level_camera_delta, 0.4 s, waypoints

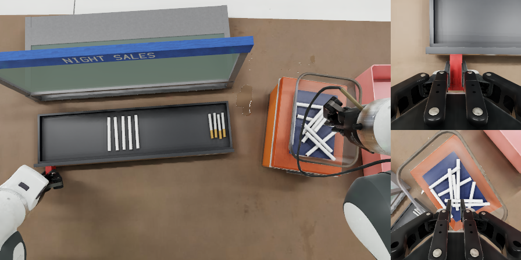R 310 624 108, 2 98 19, 72 11 -68, 18. L -383 833 2, -3 94 34, 100 0 9, 18. Camera 877, 2 99 15, 100 -2 0

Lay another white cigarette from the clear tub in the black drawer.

R500570503501500501505 L500500500500500500482
